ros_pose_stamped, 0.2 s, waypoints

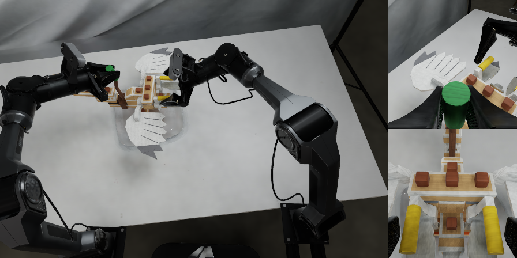R 411 56 189, 12 80 -59, 99 -15 -1, 98. L 432 194 264, 49 -75 -44, -83 -55 2, 19. Camera -20 -13 840, 40 1 -92, -11 -99 -6
right_pose: {position: {x: 0.4111, y: 0.0561, z: 0.1885}, orientation: {x: -0.675, y: -0.580, z: -0.343, w: 0.299}}
right_gripper: {position: 0.0984}
left_pose: {position: {x: 0.4324, y: 0.1936, z: 0.2643}, orientation: {x: 0.752, y: -0.396, z: 0.460, w: 0.258}}
left_gripper: {position: 0.0189}

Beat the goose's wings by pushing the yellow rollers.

right_pose: {position: {x: 0.4141, y: 0.0540, z: 0.1733}, orientation: {x: -0.677, y: -0.581, z: -0.340, w: 0.297}}
right_gripper: {position: 0.0996}
left_pose: {position: {x: 0.4335, y: 0.1945, z: 0.2520}, orientation: {x: 0.752, y: -0.392, z: 0.463, w: 0.260}}
left_gripper: {position: 0.0000}
